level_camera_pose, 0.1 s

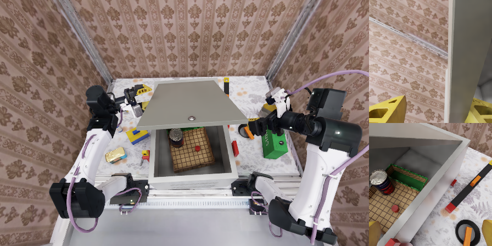R 248 475 308, -52 57 64, 78 0 63, 93. L -145 478 401, 95 -1 32, 17 87 -46, 45. Camera 845, -3 87 50, 100 3 0
R562619327448557564578500563093 L464620350595499532517587454045

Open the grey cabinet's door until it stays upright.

L463613359592501538526573436044
